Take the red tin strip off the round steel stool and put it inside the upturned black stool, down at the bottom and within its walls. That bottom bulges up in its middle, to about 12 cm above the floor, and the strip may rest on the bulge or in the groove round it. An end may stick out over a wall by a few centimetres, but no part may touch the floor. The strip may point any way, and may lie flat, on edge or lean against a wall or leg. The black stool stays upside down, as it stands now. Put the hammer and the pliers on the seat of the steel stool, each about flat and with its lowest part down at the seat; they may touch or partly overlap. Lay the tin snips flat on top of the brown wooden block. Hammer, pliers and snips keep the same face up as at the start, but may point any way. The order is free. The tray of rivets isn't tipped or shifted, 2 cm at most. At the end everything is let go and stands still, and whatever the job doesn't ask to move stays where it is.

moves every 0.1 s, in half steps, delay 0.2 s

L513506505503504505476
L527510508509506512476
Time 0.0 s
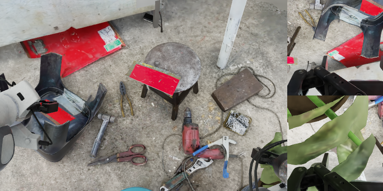C565 R600707296511587548403499524087e550665154 L420704338511586550402503518087e403666187

L552520519516514523480
L571528525520520534490
L558524520516516527500
L564528520517516529500
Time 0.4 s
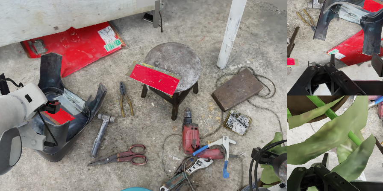C565 R600707296511587548403499524087e550665154 L424705339508585553402495522064e404666187

L567528526520516532500
L554520521516512525500
L565524522516514527500
L569526525517516531500
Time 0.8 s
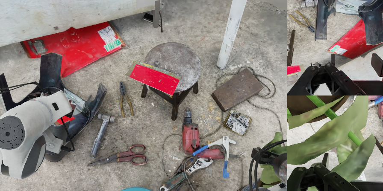C565 R600707296511587548403499524087e550665154 L433709342499580559407478530064e406664188

L558520520514512526500
L565526522514512527500
L570526527516514533500
L550520523512510526500
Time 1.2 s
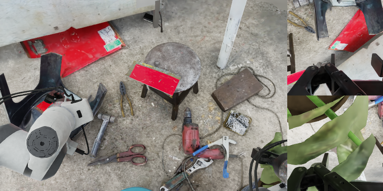C565 R600707296511587548403499524087e550665154 L443713345493575565414462535064e410661190

L556524528513510530500
L561524533516514533500
L574526536519518539500
L583528539520520541500
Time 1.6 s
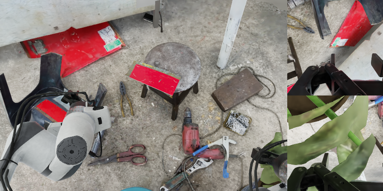C565 R600707296511587548403499524087e550665154 L452717347487569571424447538064e417658193

L585528542518520541500e607482545
L586526544518522541500e611492544
L588524544517524539500
L590524543517524539500
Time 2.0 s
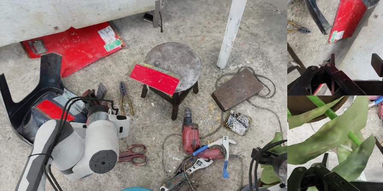C565 R600707296511587548403499524087e550665154 L463722351481558579443428540064e431656197

L590524543520524541500
L590522543520524541500
L588520544522524542500
L585516542524522542500
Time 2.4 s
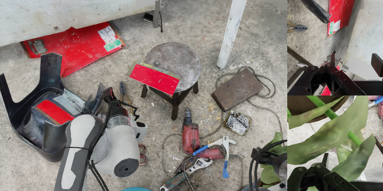C565 R600707296511587548403499524087e550665154 L476727355481548586465415540064e447658202

L559504532522516532500
L554502531523514530500
L551500527523512528500
L551500527520512526500e570586494
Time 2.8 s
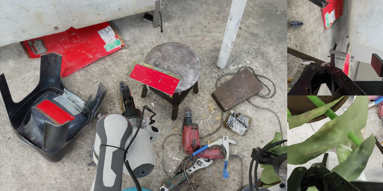C565 R600707296511587548403499524087e550665154 L487732360483539590486408537064e462666204

L543500525517510521500
L538498522517508519500
L532498522514508515500
L531500520513508513500
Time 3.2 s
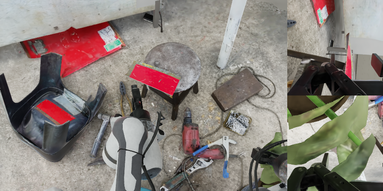C565 R600707296511587548403499524087e550665154 L493734362484531594499405532064e470675203

L529500518513506511500
L527500519513506511500
L526500517510506510500
L524500517510506510500
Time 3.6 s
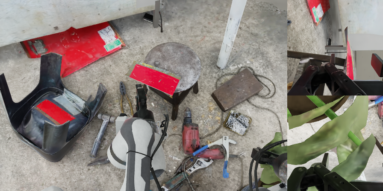C565 R600707296511587548403499524087e550665154 L497735364484527595506404528064e473680203

L522500515510504508500
L518500514510504506500
L513498511507502505500
L509498510507502503500
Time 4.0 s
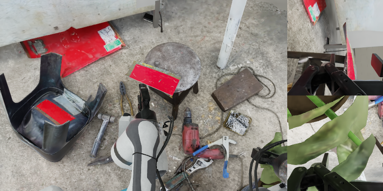C565 R600707296511587548403499524087e550665154 L499735365485524596511404526064e476683203

L509498510
L508498508
L508498508
L508498508
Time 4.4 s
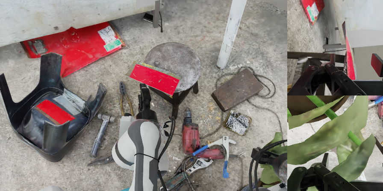C565 R600707296511587548403499524087e550665154 L500735365485523596512404525064e477685203

L506498507
L503498503
hold
hold
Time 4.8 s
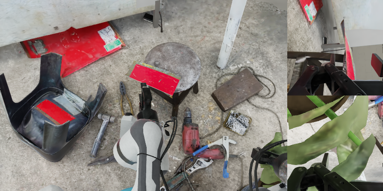C565 R600707296511587548403499524087e550665154 L501735366486521597512403523064e478687204

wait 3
L498506509
L497512521
L492516539
L491518549
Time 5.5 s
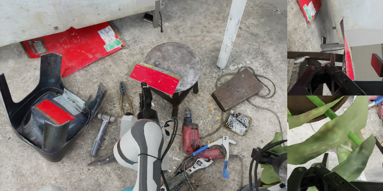C565 R600707296511587548403499524087e550665154 L501735366486521597512403522064e479688204

L492514553
L496510544
L500504537
L504502528
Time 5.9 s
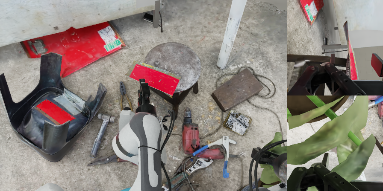C565 R600707296511587548403499524087e550665154 L499738372486522596512404524064e483691209

L505500523
L503498522
L501498522
L501498522
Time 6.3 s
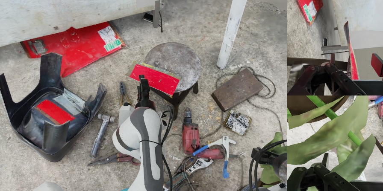C565 R600707296511587548403499524087e550665154 L499739377486522597512404523064e486694213

L501500520
L502500516
L502498510
L503498505
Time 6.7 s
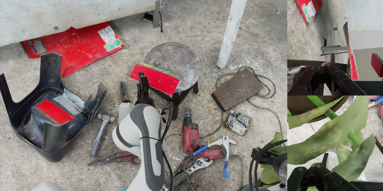C565 R600707296511587548403499524087e550665154 L498739379486522597512404523064e488695215

L505498503
L505498503
L504498501
L502498502
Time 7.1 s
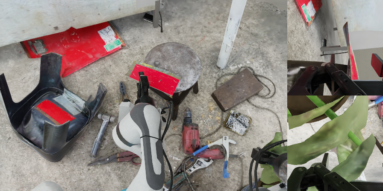C565 R600707296511587548403499524087e550665154 L498739380486521597512404523064e489696216

hold
hold
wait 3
L500498500498500498460
L500496500498500498460
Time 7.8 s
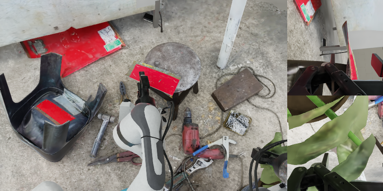C565 R600707296511587548403499524087e550665154 L499739380486521597512403523064e489697216

L500490500498500498460
L500486500498500498460
L500480500498500498460
L498476498498500498469
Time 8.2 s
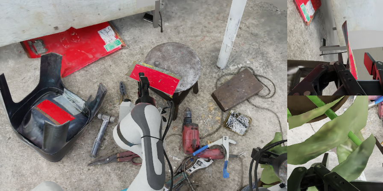C565 R600707296511587548403499524087e550665154 L499738380486521597512403522036e489697216

L498476498498500500478
L497478497496500501488
L499484496
L499488494
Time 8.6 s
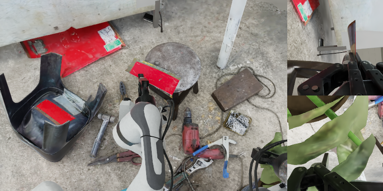C565 R600707296511587548403499524087e550665154 L499736381486520597511403521004e489696216

L499490494
L499492494
L497492495
L497492495
L496494493
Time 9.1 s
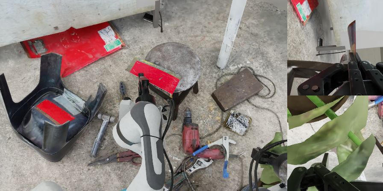C565 R600707296511587548403499524087e550665154 L499735381486519597512403521003e488696216

L496496493
L496500493
L496500493
L497500495
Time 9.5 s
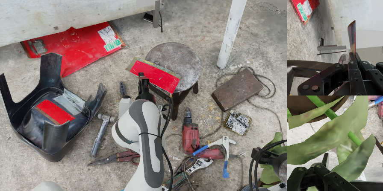C565 R600707296511587548403499524087e550665154 L499734381487522597512403523003e488693216

L497500495
L495500497
L496500499
hold
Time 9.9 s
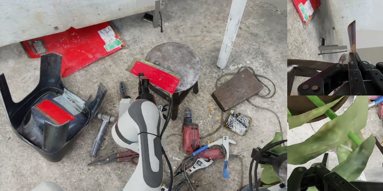C565 R600707296511587548403499524087e550665154 L499734380486523596512404524003e487690216

hold
hold
hold
hold
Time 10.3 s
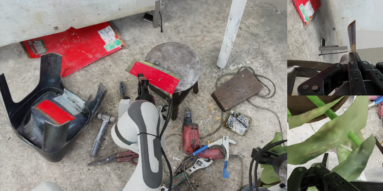C565 R600707296511587548403499524087e550665154 L498734380486523596512404524003e487690216

R482488504500498500474 L498486500
R463476508500498500474 L496474501
R436478515496488501475 L469464491494500501497
R412484518494480501485 L445458482488500503497
R406490519492476502494 L428464473482500502497
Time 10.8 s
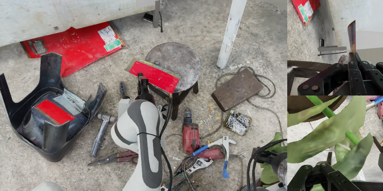C565 R598707297511587548403500523072e550665153 L498733380486522597512404524003e486690216

R412508518490474502500 L418488465473500500497
R422522516488472501500 L413508462467500497497
R430534516488470501500 L410524463465500498497
R449528512490476500500 L436528472469502497497
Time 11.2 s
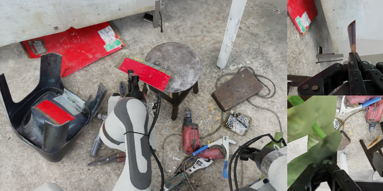C565 R586707300507588547401501512061e554665153 L487724378483523596515405526003e481682213

R449534512490474500500 L435532478469502497497
R445540511492470500500 L432532483469500499497
R437546512492466500500 L420530483469500501497
R449536512494474499500 L442526487473500500497
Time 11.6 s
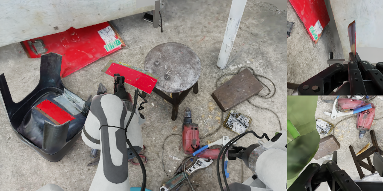C565 R578712301502591542400502500061e560662155 L475725374481534592514408537003e473670214

R448538514496474499500 L439530491473500500497
R442542517496470499500 L436530498471500500497
R435548519494466499500 L422530501470498503497
R448538516496474499500 L445526502475500499497
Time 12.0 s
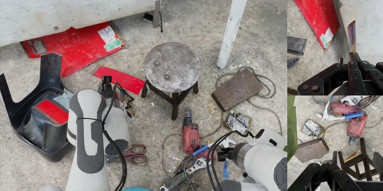C565 R571718302497593538401503487061e564659158 L463727373478543588515413547003e463659217

R446538516496474499500 L444532507473500500497
R444542517496472499500 L439534510474500502497
R434548517496468499500 L427532513472500504497
R446538514498474498500 L445526512478500501497
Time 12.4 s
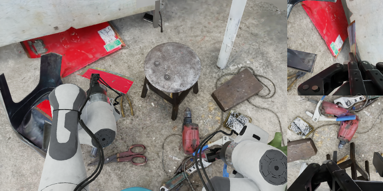C565 R563724304494594533404503473061e568655162 L452729373475552582515419556003e453650222

R444540515498474498500 L444528515476500501497
R442542515498470498500 L440530516476500501497
R434548515496468499500 L431530520474500502497
R447538512498474500500 L449522518480500501497
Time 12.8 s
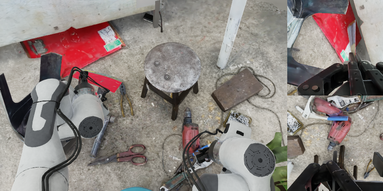C565 R556731305491595530408504461061e571651168 L440732374472560575516426565003e444644228

R445540512498474500500 L446526523478500501497
R442542513498472498500 L443528527476500503497
R433548513498468498500 L433528532474500504497
R445538512498474500500 L451522530480502501497
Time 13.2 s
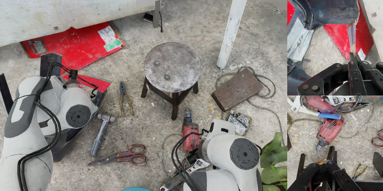C565 R548737306489596526414504449061e574647175 L429736375470567568517434573003e437641234

R443542513498472500500 L449530530478504501497
R442542513498470498500 L446536531476506503497
R432546516498468498500 L435542531473506506497
R446534514498474500500 L453532529479506505497
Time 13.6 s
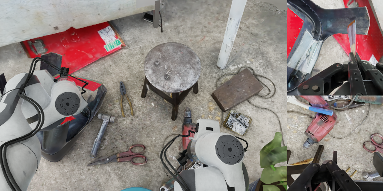C565 R540744307487597522422504438061e575644182 L419740377467573560519443580003e431638240

R440538518498472500500 L455542527479510505497
R437540521498470500500 L454550523477516507497
R431544520498468500500 L447556518476518510497
R425550521496464501500 L446564516476522514497
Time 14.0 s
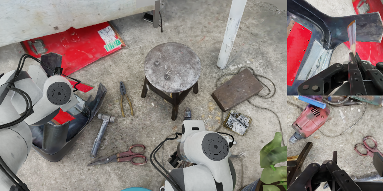C565 R532750307486597519431504427061e574641191 L410747379466578552524454585003e426637248

R421556522496462501500 L448568514479526515497
R425552523498464500500 L456564512483526514497
R425556523498464500500 L462566513484526512497
R423558524498462500500 L466566514486526509497
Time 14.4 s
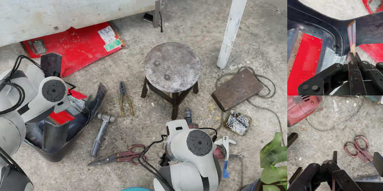C565 R522758308484598515445503416061e571638203 L403757377465582545535467587003e421638256

R427552523498464500500 L473562514489522507497
R425554523500464502500 L479562517493518504497
R423556524500464502500 L486564520496514501497
R429554522500466502500 L490558521498508498497
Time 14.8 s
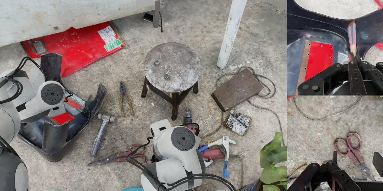C565 R512766308482598510461502408061e566637215 L398767376464583542548477585003e416639264

R427556523500464502500 L494540520
R426558525500462502500 L495522522
R428554525500464502500 L494506520
R425556523500464502500 L494496518
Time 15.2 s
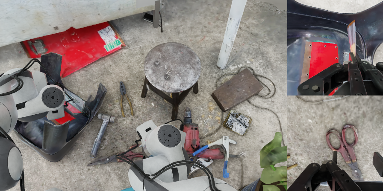C565 R502775309481598505478501402061e558638226 L397775376465584541553481583003e412640271

R425554523500466502500 L493494516
R429550520500468502500 L493494514
R443538519502476502500 L494496512
R451532517502480502500 L497500507
